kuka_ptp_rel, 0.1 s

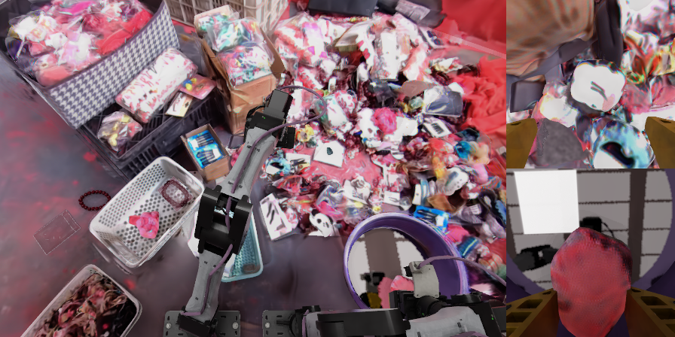R joints -85 87 61 -61 -13 -84, 62 -389 98, 24 -2 -97, -1 -100 2, 50. L joints -21 133 120 -51 -6 -13, 524 -56 110, 45 -6 -89, -13 -99 0, 93. Camera 63 5 884, 41 -1 -91, 0 -100 1

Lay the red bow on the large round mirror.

R: PTP_REL {A1 -0.06, A2 0.24, A3 -0.58, A4 0.78, A5 -0.15, A6 -0.11}
R: GRIP(43.1)
L: PTP_REL {A1 0.00, A2 0.11, A3 -0.44, A4 0.58, A5 0.09, A6 0.10}
L: GRIP(94.3)
